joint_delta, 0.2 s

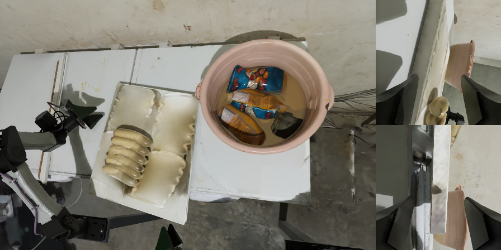R joints 108 173 95 78 75 -91, 14 105 13, 83 56 0, -1 2 100, 72. L joints 29 143 68 40 65 -57, 461 467 58, 74 -62 -25, 19 -16 97, 62. Camera 147 -196 928, 28 26 -93, 8 -97 -24

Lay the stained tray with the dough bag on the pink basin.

R499500501496496503499 L500500500500500500499
